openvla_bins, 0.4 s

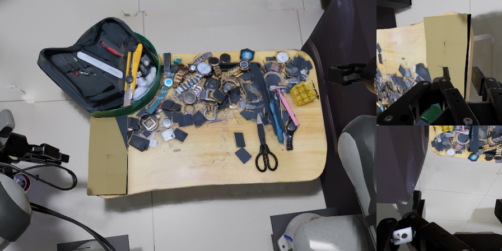R 347 -126 861, -5 -28 96, -99 16 -1, 88. L -347 92 1127, 69 27 67, -72 18 67, 34. Camera 1222, 0 -24 -97

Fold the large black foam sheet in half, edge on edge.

done
